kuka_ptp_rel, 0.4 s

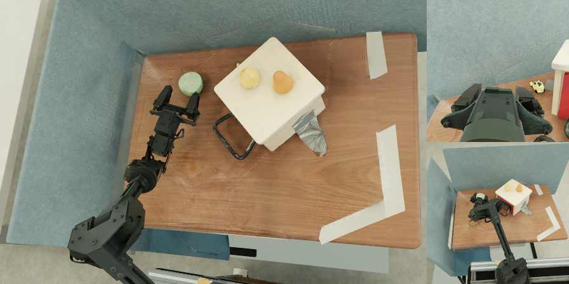R joints 31 36 22 48 -63 -14, 428 139 70, 99 -12 -12, -13 -98 -16, 47. Camera 163 -243 784, 22 38 -90, 14 -92 -35

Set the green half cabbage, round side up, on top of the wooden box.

PTP_REL {A1 -0.06, A2 2.99, A3 -2.04, A4 -0.30, A5 -0.24, A6 0.56}
GRIP(48.1)
